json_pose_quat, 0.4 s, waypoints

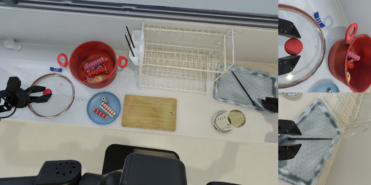R 467 -600 97, 57 37 -73, 54 -84 0, 24. L 361 565 98, 48 -34 -81, -57 -82 0, 48. Camera 147 35 1019, 29 4 -96, 13 -99 0
{"right": {"position": [0.467, -0.600, 0.097], "rotation": [0.103, -0.893, -0.264, -0.349], "gripper": 0.024}, "left": {"position": [0.361, 0.565, 0.098], "rotation": [0.094, 0.907, -0.283, 0.297], "gripper": 0.048}}

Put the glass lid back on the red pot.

{"right": {"position": [0.454, -0.605, 0.108], "rotation": [0.107, -0.894, -0.262, -0.346]}, "left": {"position": [0.364, 0.564, 0.104], "rotation": [0.093, 0.904, -0.284, 0.304], "gripper": 0.025}}
